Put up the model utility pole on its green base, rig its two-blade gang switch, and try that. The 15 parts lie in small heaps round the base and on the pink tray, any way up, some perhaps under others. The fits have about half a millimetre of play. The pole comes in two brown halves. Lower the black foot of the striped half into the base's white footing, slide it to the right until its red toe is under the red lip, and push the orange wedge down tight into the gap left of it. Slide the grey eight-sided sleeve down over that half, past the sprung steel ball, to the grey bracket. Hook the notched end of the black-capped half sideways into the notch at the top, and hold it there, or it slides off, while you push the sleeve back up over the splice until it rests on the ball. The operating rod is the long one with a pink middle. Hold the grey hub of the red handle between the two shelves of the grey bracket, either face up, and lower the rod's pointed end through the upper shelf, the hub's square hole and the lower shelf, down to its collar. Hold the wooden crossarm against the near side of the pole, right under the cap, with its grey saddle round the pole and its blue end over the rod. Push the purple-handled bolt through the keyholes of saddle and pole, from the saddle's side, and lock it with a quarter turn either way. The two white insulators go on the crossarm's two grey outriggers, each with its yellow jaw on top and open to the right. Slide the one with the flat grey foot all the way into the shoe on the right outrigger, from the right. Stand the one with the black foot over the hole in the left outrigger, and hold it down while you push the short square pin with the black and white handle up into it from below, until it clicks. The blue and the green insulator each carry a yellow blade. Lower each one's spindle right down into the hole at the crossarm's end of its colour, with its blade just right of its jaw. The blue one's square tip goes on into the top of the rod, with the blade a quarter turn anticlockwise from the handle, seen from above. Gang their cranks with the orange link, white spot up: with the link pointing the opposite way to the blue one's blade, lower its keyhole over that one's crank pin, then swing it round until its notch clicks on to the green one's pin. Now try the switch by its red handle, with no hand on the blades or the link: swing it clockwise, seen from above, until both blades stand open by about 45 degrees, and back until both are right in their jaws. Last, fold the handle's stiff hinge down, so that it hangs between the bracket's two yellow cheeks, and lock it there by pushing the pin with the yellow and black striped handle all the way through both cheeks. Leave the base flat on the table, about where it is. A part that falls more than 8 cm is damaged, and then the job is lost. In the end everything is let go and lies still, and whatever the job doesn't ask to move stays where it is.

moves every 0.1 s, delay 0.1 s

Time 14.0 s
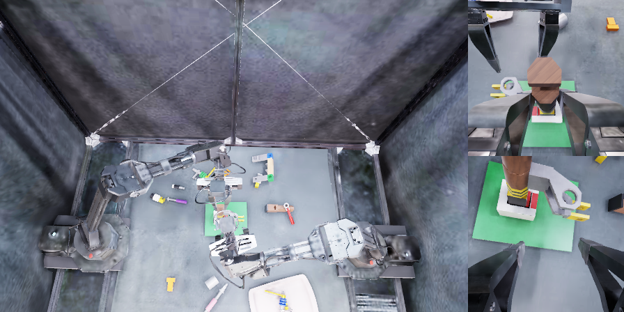C565 R508796319503577564596481518060 L498782331503571429600498502023

L500505500
L500505501
L500505500
L500504500
L500503500
L500503501
L500503501
L500502501
hold
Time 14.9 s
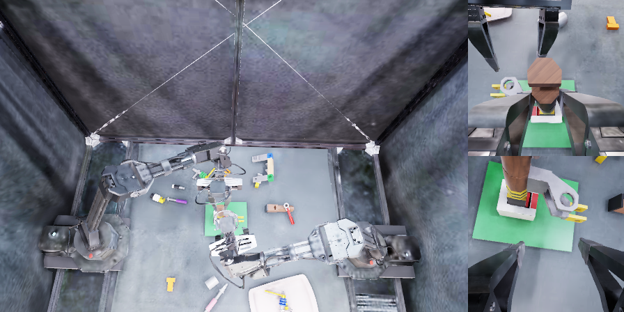C565 R508796319503577564596481518060 L498783331502571429600498502023

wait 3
L501503500
L501506500
L500506500
L500508500
L500509500
